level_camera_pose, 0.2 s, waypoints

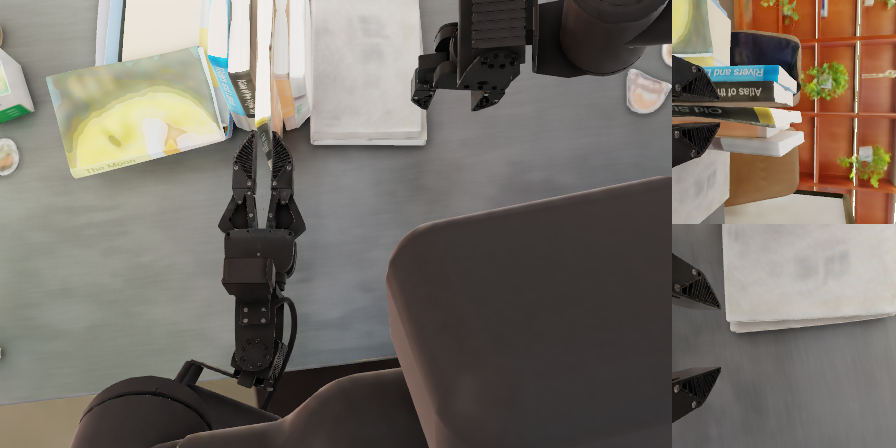R 145 746 275, 0 100 4, 100 0 -4, 54. L -84 726 211, 0 9 100, 100 0 0, 22. Camera 893, 0 99 16, 100 0 0
R536686319500600504600500496054 L479682303500509600600500500022

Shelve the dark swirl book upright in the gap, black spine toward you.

R536687319500600504600500496054 L479688299500510600600500500007
